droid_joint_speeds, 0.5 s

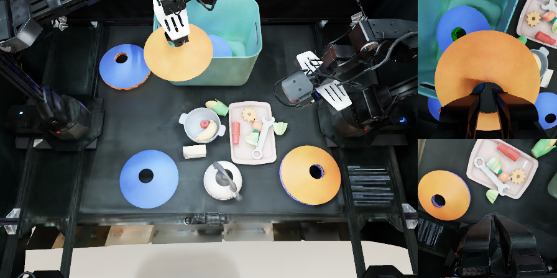R joints 5 -28 23 4 83 -21, -44 -222 242, -9 18 -98, 89 46 0, 0. L joints 19 6 -16 0 94 -2, 125 91 273, 5 -10 -99, -94 -34 -1, 11. Camera -318 18 814, 31 -1 -95, -1 -100 1

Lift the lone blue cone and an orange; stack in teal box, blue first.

[0.56, -0.19, 0.17, -0.03, -0.03, 0.14, 1.00, 0.25, 0.40, -0.56, -0.01, 0.17, 0.04, 0.29]
